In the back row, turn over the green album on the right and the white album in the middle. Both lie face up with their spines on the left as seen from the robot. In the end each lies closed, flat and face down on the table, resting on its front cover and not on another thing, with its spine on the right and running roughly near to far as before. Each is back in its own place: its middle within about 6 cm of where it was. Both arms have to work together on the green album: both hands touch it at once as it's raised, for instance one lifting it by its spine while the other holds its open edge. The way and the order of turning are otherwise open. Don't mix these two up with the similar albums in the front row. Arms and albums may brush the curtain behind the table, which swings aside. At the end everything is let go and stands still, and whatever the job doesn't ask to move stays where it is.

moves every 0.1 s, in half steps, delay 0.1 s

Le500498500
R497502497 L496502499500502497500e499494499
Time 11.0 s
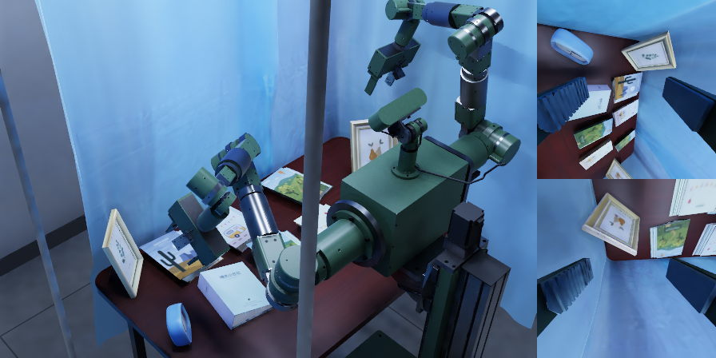C539 R580789715475595518427493432086e622692627 L447805562459581541443442558086e485769611

R497502497 L492504500498506496500e498488496
L489506500498510493500e500482497
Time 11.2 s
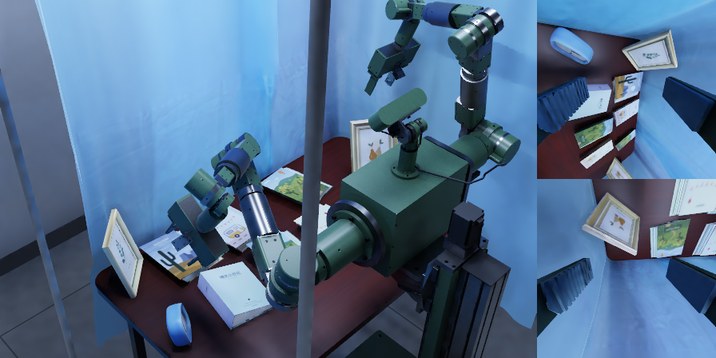C539 R580789715475595518427493432086e622692627 L447806562460582541443443559086e484768611

L486508503498512490500e500476494
R497502497 L482510508498514490500e501474493
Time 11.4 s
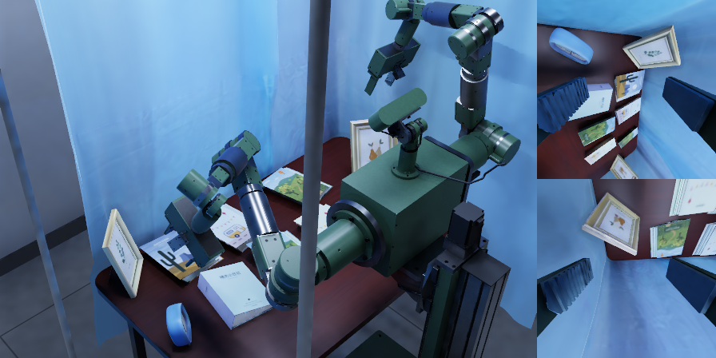C539 R580789715475595518427493432086e622692627 L445807563465583543444445561086e485766610

L479516510498518490500e500470492
L479518516500522489500e501464490
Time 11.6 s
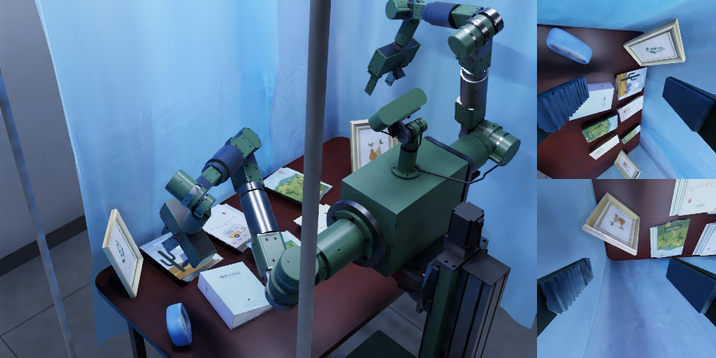C539 R580789715475595518427493432086e622692627 L443808564471585544445447565086e485763610

L478520523501526490500e501460487
L477524530503528491500e501460487
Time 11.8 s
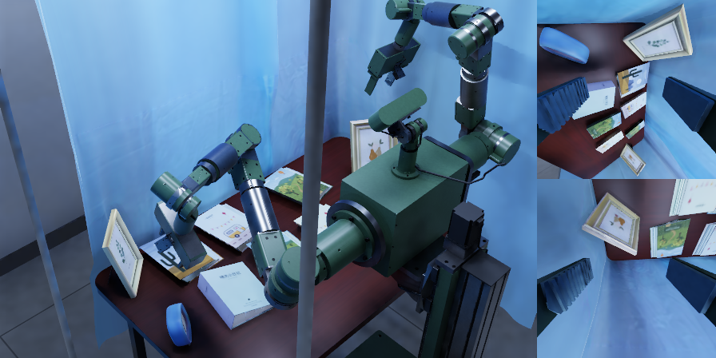C539 R580789715475595518427493432086e622692627 L441811566478586547450449570086e485759609

L477526539503532491500e502458486
L479528549504534493500e504458484
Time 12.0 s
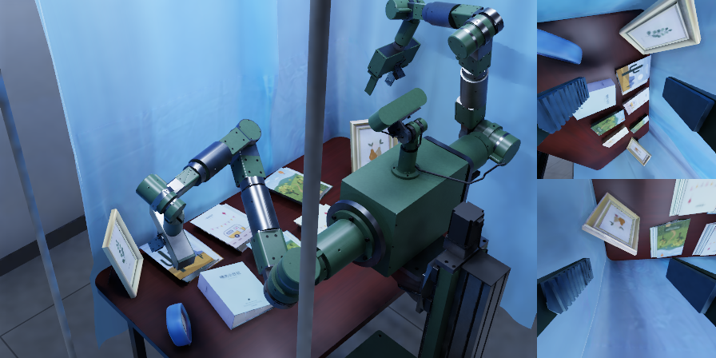C539 R580789715475595518427493432086e622692627 L439814570487586550456450575086e485755607

L482530560507536493500e504458484
L488530571508538494500e502458483
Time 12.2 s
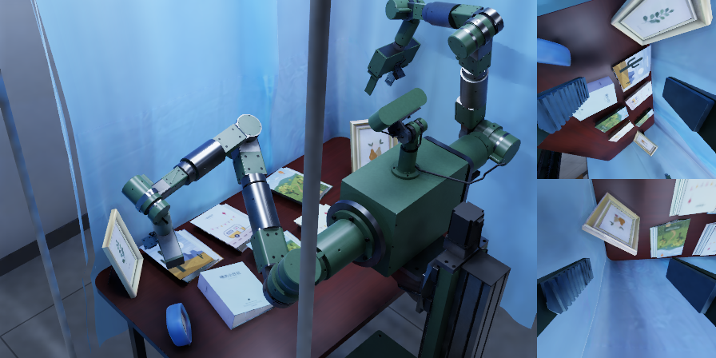C539 R580789715475595518427493432086e622692627 L437817576496585553466449579086e486750606

L495528581511538497500e505458483
L502526590513540498500e507458481
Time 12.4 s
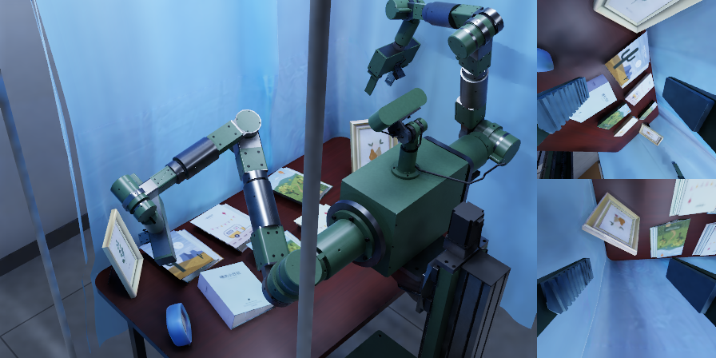C539 R580789715475595518427493432086e622692627 L436821584505583556476447581086e486746604

L508522599514540500500e507460481
L517518607517538500500e507464481
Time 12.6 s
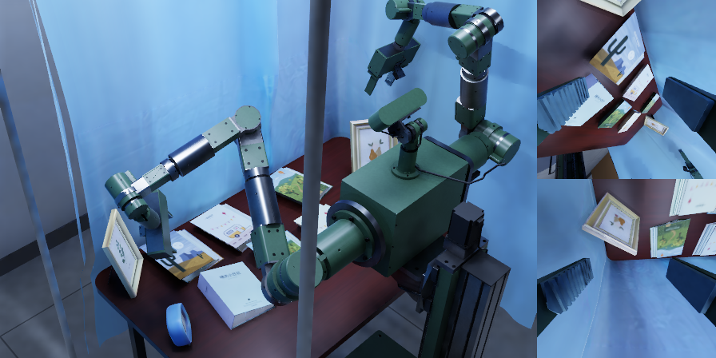C539 R580789715475595518427493432086e622692627 L437824594515580558489443581086e487741602

L526510610518536501500e507464481
L536504611520536502500e508466483
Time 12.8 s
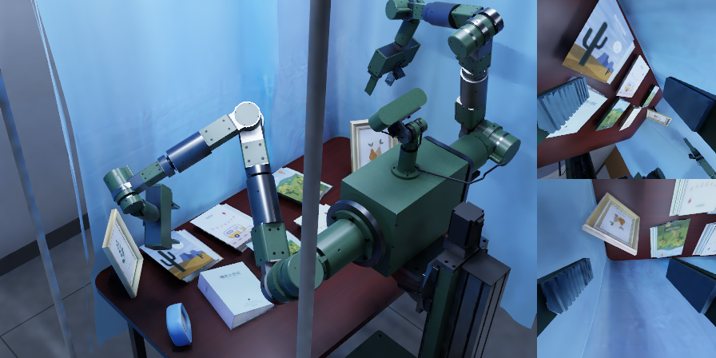C539 R580789715475595518427493432086e622692627 L439826606523576561500437578086e487738600

L544498611520534502500e509470484
L550492608520532502500e509470484
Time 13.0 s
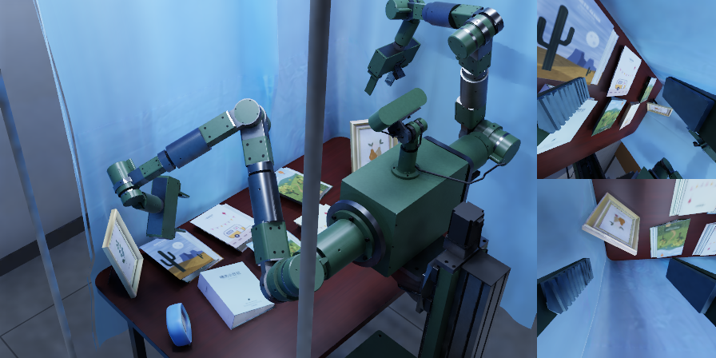C539 R580789715475595518427493432086e622692627 L444827618531571563511432572086e488734598

L554486603521530504500e508472486
L558484596518526504500e510476487
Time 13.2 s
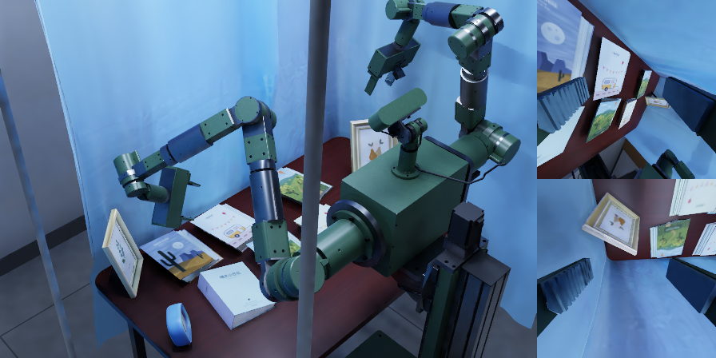C539 R580789715475595518427493432086e622692627 L450826630538567564520426565086e489731597

L557480585517524502500e508478488
L554480573516522501500e504482490
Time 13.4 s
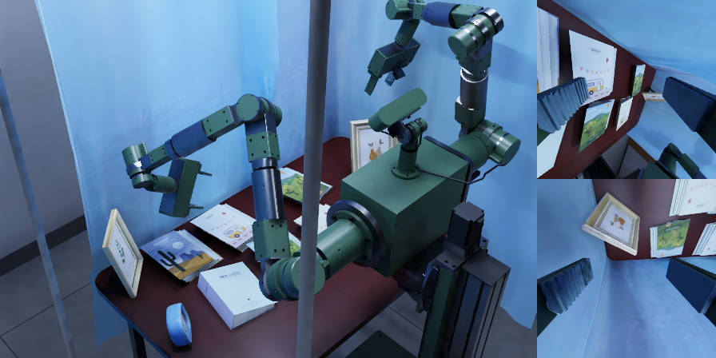C539 R580789715475595518427493432086e622692627 L456824640544563565527422557086e490729596

L547480561514516502500e505486491
L538480547513512501500e507488493
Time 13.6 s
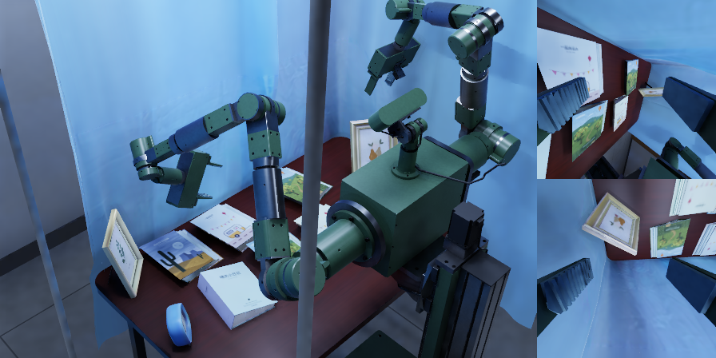C539 R580789715475595518427493432086e622692627 L462822648548559565531419550086e491727595

L526484533508510500500e503492494
L515492519504506501500e501494496
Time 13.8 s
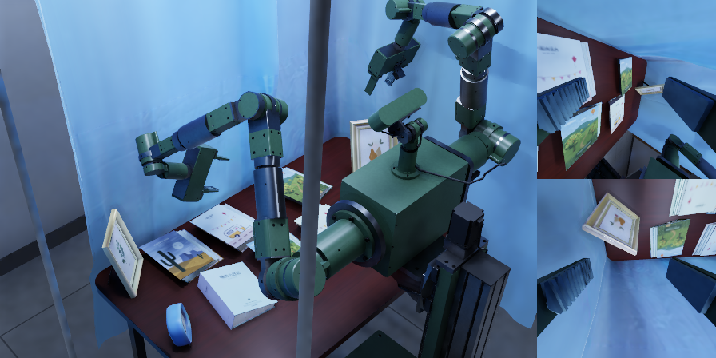C539 R580789715475595518427493432086e622692627 L466821652551556565533417546086e491726594

L504496507e501496496
L499496501
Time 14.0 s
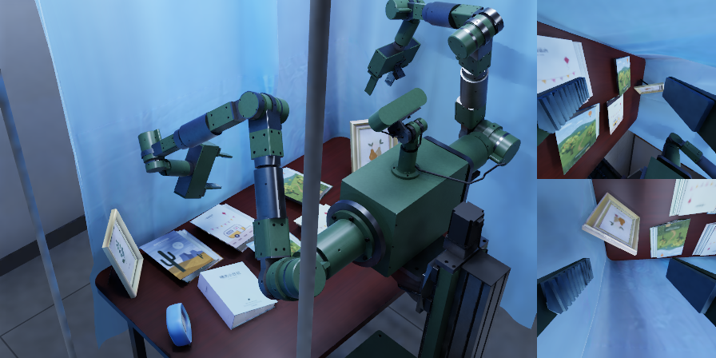C539 R580789715475595518427493432086e622692627 L468820654552556565534417544086e492726594

L497498500
hold
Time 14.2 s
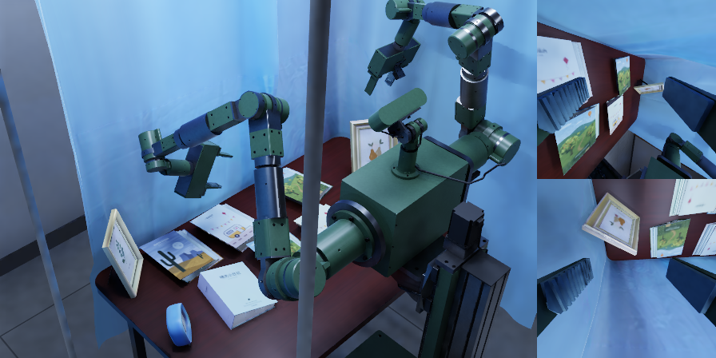C539 R580789715475595518427493432086e622692627 L468820654552556565534417544086e492726594

L497498500
L497498500
R480504489503498494500 L499512501500500500460
R458506477505498489500 L499526501500500500460
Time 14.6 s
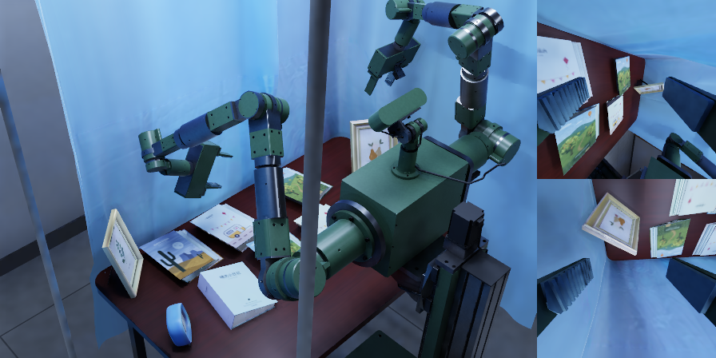C539 R579789714476595518427494432086e621693626 L468820654552556565535417544078e491726594

R432514461509496481500e454524459 L497546500500498500460e454500487
R412522450513494474500e458522466 L497560500499498499460e439502483
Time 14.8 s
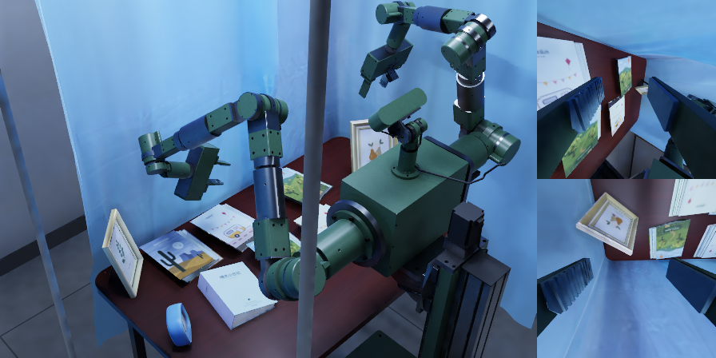C539 R574791711481596520427499432086e616695623 L467824655551556565535417543044e489727594

R408528449515490473500 L499560499499500499463
R408536449513490474500 L499562499500500500481
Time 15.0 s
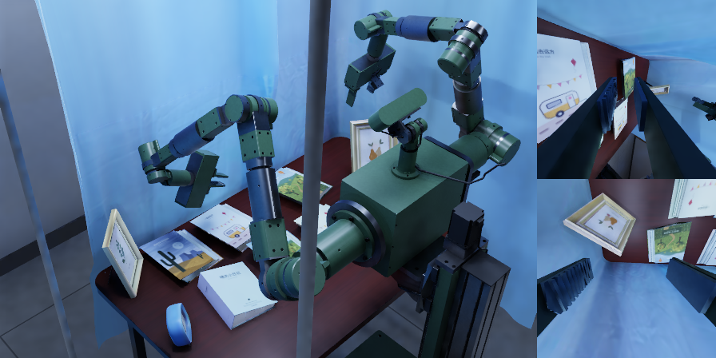C539 R564793706490597524429510431086e612697620 L467830654551556565534417544010e483728593

R411544452512492476500e467502541 L499558499e447518492
R412550453511492477500e455504556 L500550500e442512483
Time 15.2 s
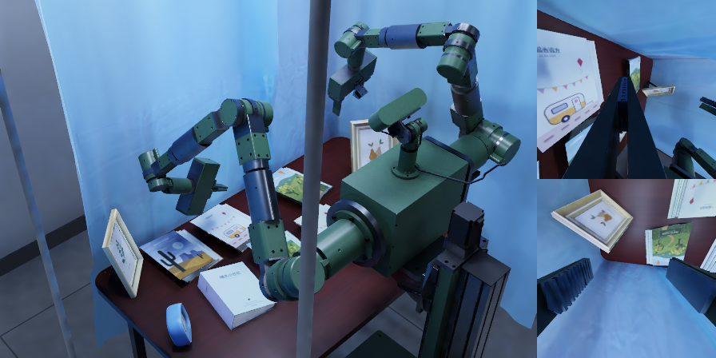C539 R554797700498596529431520430086e608698621 L467837654551556565535417544000e479731594

R418558453511490477500 L497534500
R421564455511492477500 L497524500
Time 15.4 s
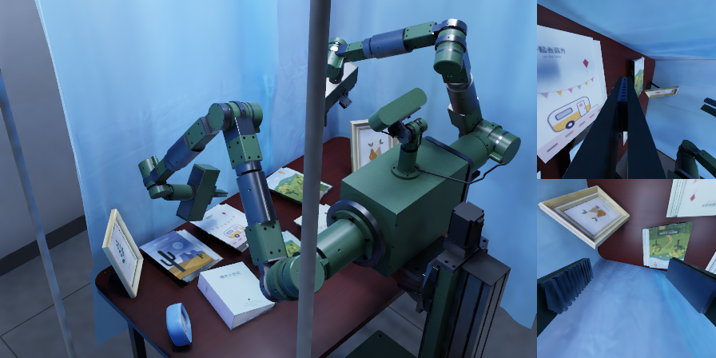C539 R544802696506594534435529430086e602699627 L467842654551556565534417544000e474732592

R425574457509494479500e419536589 L500512500e473500485
R430580461508494480500e414550600 Le471492478
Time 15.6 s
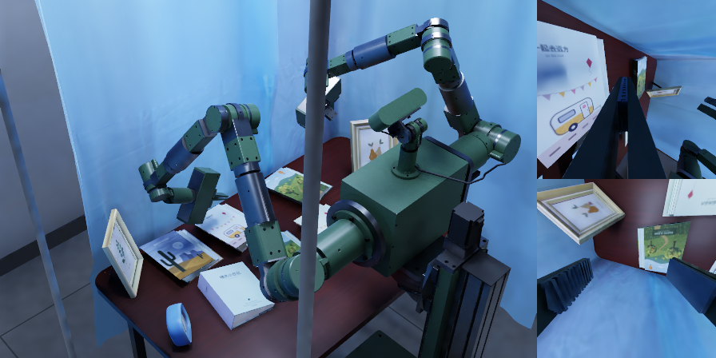C539 R535810691513592538440538430086e594703635 L467844654552556565534417544000e472733592

R437586462507494481500
R440592465507494481500
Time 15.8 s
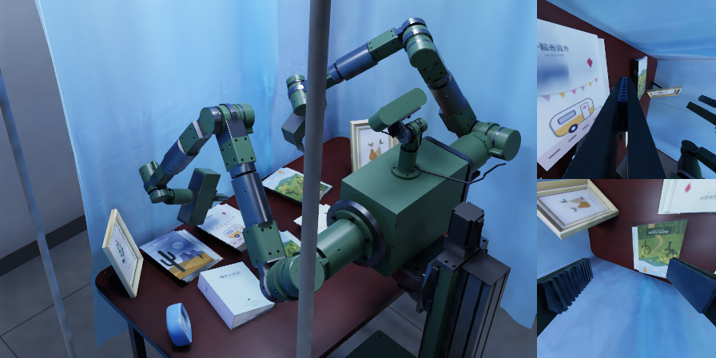C539 R528818687518589541444544430086e584709645 L467845654552556565534417544000e469733590

R445596468507494481500e404610605
R451602467504494484500e408632603 Le480494484
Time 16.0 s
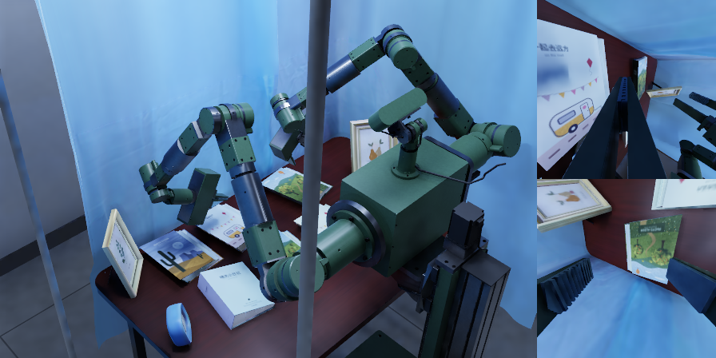C539 R521828683523586545448550431086e574719654 L467845654552556565534417544000e469733590

R458594471504496487500 Le475492479
R467584477503498489500
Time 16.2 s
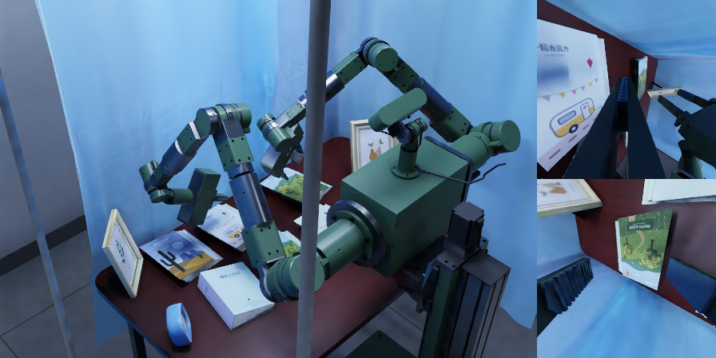C539 R516838680527584547452554431086e565732664 L467845654552556565534417544000e467732588

R478564482501498493500e459602541
R487546488501498496500
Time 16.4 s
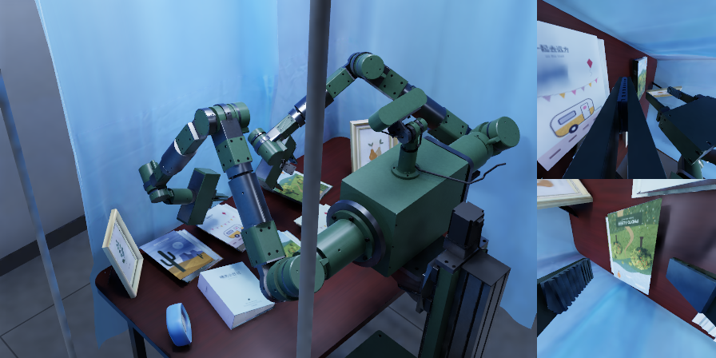C539 R513846678530582548454557431086e559744669 L467845654552556565534417544000e467732588

R494524495
R499506499 Le486496489
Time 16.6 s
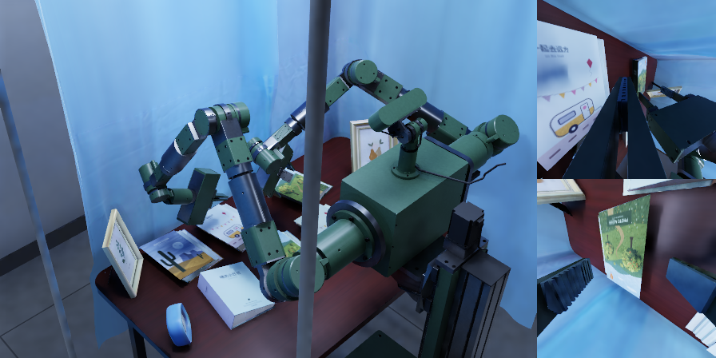C539 R511850677530582549456557431086e557750671 L467845654552556565534417544000e466732588

Le487496490
hold
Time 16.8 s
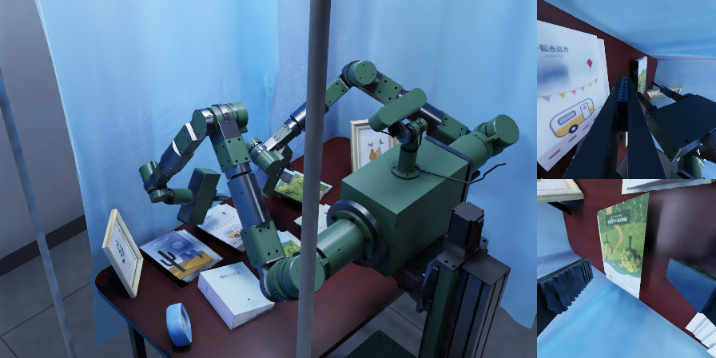C539 R511850677530582549456557431086e556751671 L467845654552556565534417544000e465731587

hold
hold
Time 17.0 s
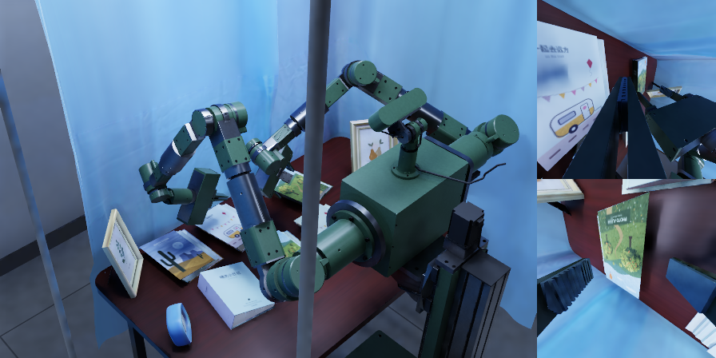C539 R511850677530582549456557431086e556751671 L467845654552556565534417544000e465731587

R500512506503500497460
R500524508508502494460
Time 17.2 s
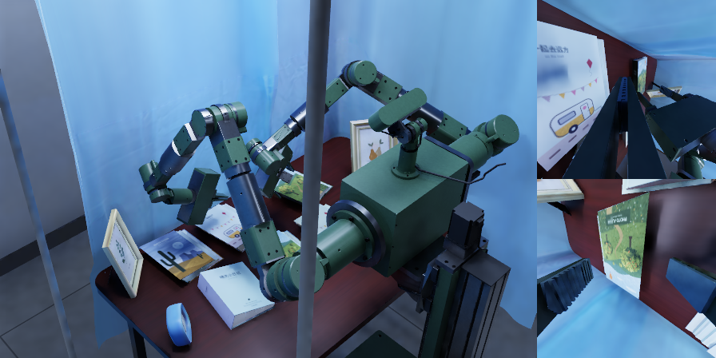C539 R511850677530582549456558431078e556752672 L467845654552556565534417544000e465731587

R502542516511502491476
R505556521512500490494
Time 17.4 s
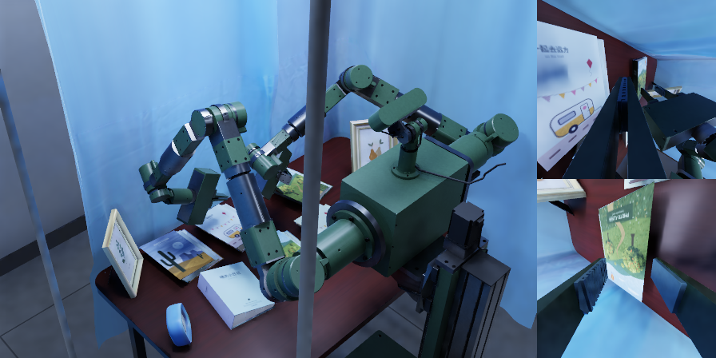C539 R511853679533579552457562434050e554759673 L467845654552556565534417544000e465731586

R511558524510500493500
R515554525505502494500
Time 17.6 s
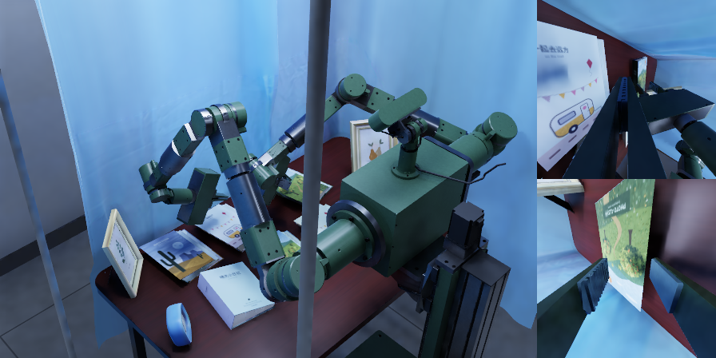C539 R512859682536575556459566437047e553768675 L467845654552556565534417544000e465731586

R513538524
R512526517
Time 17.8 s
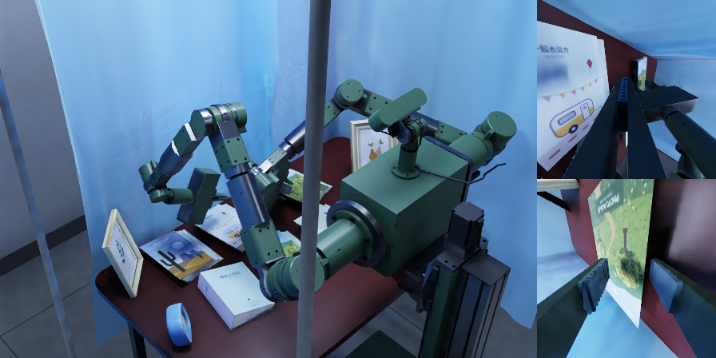C539 R513864684537573557460568439047e552773676 L467845654552556565534417544000e465731586

R509516511
R506510508e498490493
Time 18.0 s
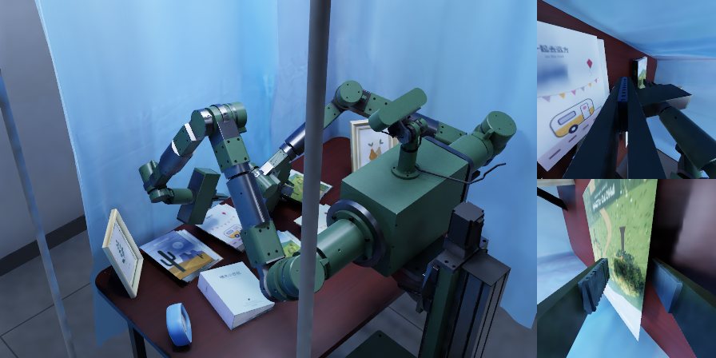C539 R514866686537573557460568439047e552774677 L467845654552556565534417544000e465731586

R502504504500500500460e497488489
R499500501501500499460
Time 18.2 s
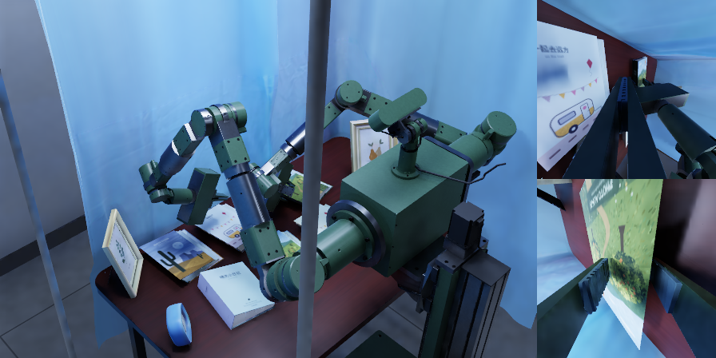C539 R515867687537573557459568439040e552773677 L467845654552556565534417544000e465731586

R500500500500500500467
R501500499500500500468
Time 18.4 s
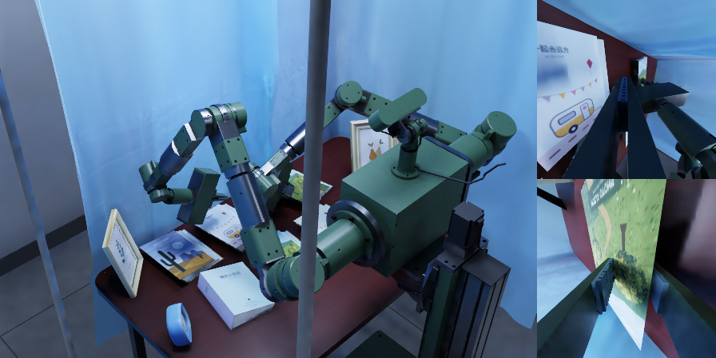C539 R515867687538573557460569440033e552773676 L467845654552556565534417544000e465731586

R500500500500500500468
R500502500500500500468
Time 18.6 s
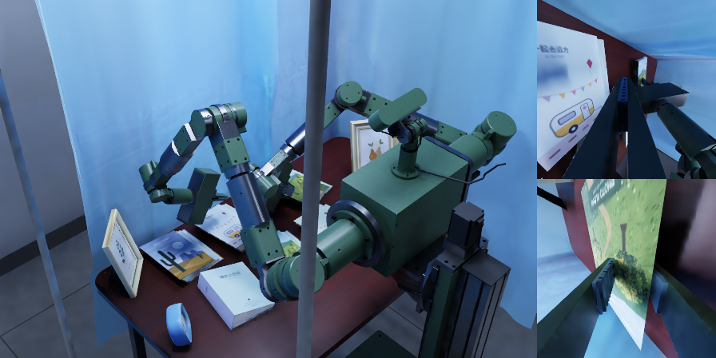C539 R515867687538572558460569440032e552773676 L467845654552556565534417544000e465731586

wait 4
R497486497 L516502515501500499500
R496470496499498501490 L532504530
R494452492496498504490 L551508548506500497500
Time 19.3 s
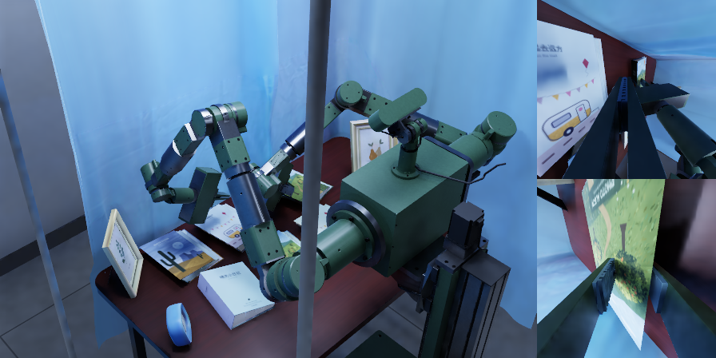C539 R514866686537573557460568439031e552772676 L469845656552555565534417544000e466732587

R493436493495500506470 L565512565507500496500e505520518
R493436496483500512472e527416520 L570516569505500494500e501524520
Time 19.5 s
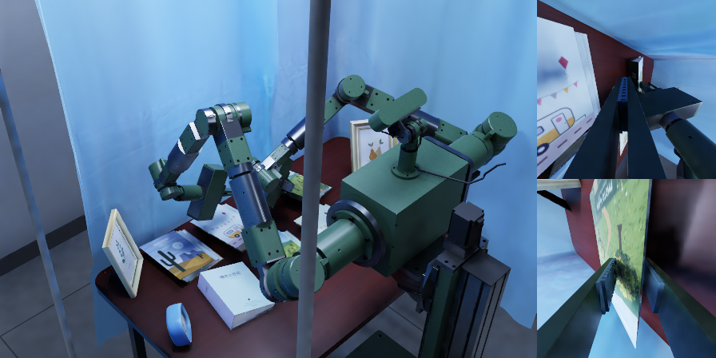C539 R514860685536575556459566437028e554767677 L475845663552553567533415542000e467733589

R493442496472500518474e544404541 L571514570505502494500
R491444497468500522475 L570520569504502496500
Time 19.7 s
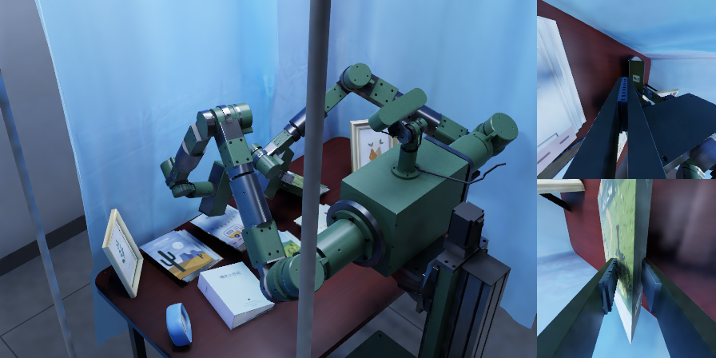C539 R513854684532581549456558432025e557758681 L483847670554550568531414540000e468736592

R493448499465500525476 L567524569506500497500
R496454499464500524490e568426562 L567530569e495544523
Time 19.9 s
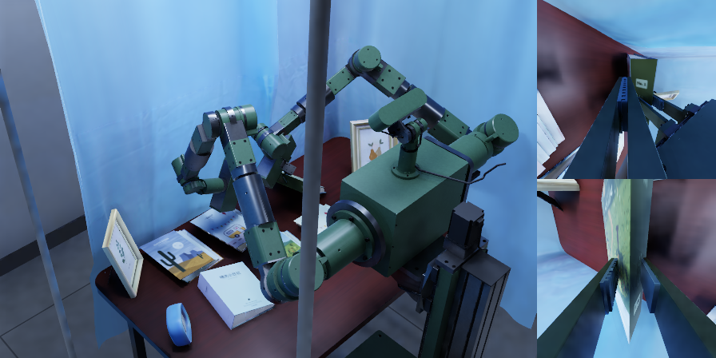C539 R512849683524589538452545425025e563750688 L490849678554548569530412538000e470740595

R494460500465500522490e568428545 L564538569e488550522
R493466499469500521490 L532510536497500500500
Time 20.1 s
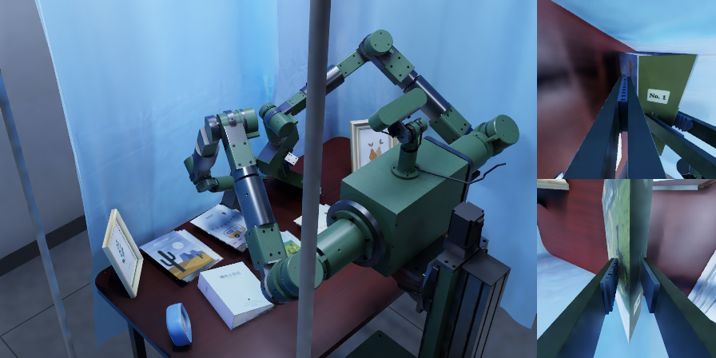C539 R512844682516596525449530419024e571743695 L498852686555547569529412537000e470744598

R493474496472500518490 L504480501496500502500
R493480496476500516490e545466526 L494474492496500504500
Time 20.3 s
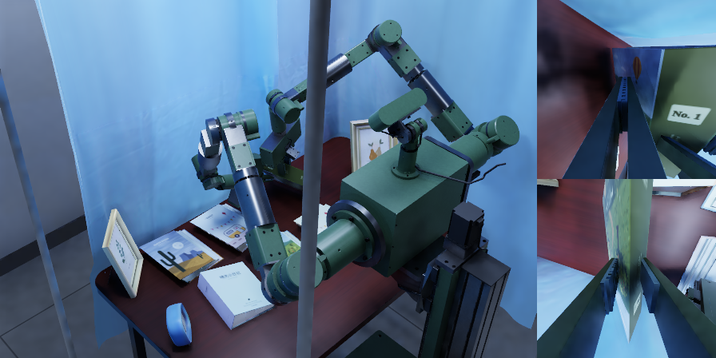C539 R511841682509598515447517417024e577739700 L500853688555549568529413539000e471745599

R496484496478500515490e541458512 L491478492495500506500e488472478
R497484497479502513490 L494484492495500506500e478478477
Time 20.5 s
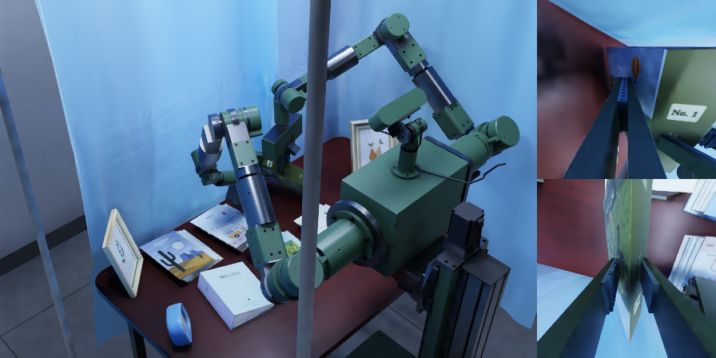C539 R510840682503600505446506416023e582736704 L499851687553551567531414541000e471742597

R496486499479500513490 L490484493496500504500
R497494500490500507490e519484507 L494490497
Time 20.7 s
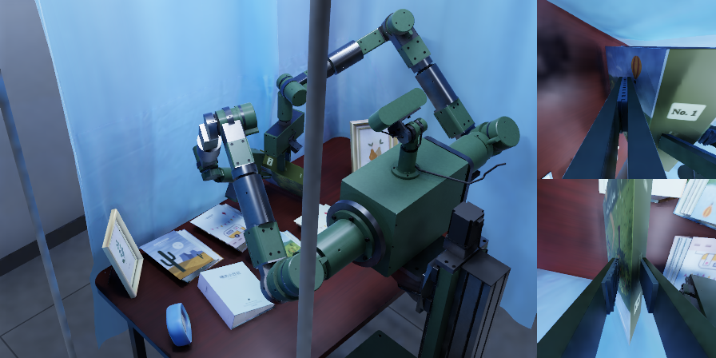C539 R510838681498600498446497416023e585734706 L498849686552553566532416543000e470739595

Re501480484
hold
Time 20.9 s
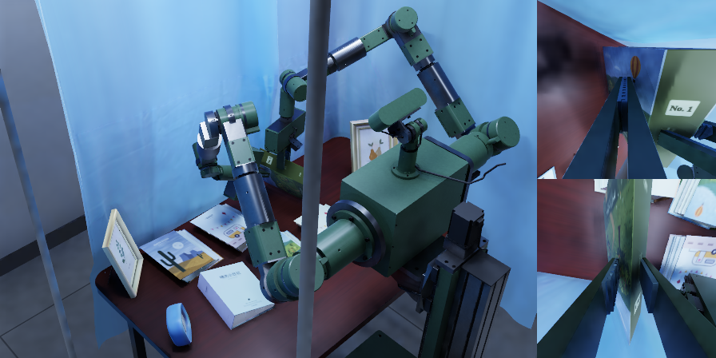C539 R510838681496600495446494416023e587734707 L498848686552554566533416543000e470738595

hold
hold
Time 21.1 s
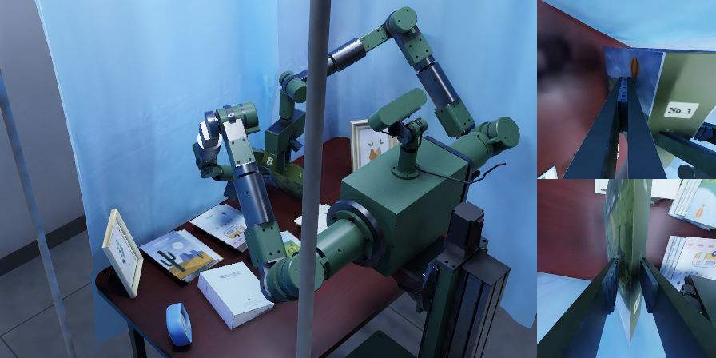C539 R510838681497600495446494416022e587733706 L498848686552554566533416543000e470738595

hold
hold
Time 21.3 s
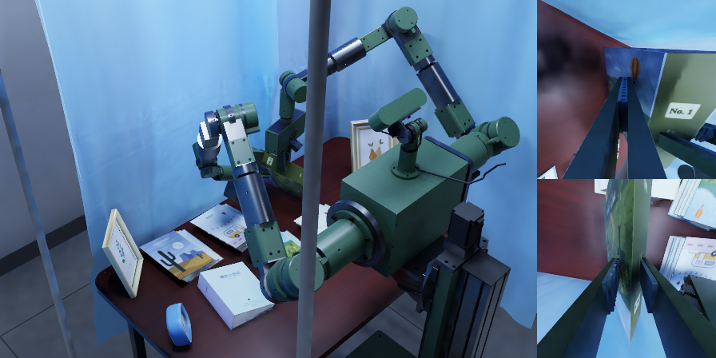C539 R510838681497600495446494416022e587733706 L498848686552554566533416543000e470738595

L501500501
L503498503
Le479504491
L503498503e473504488
L500500500
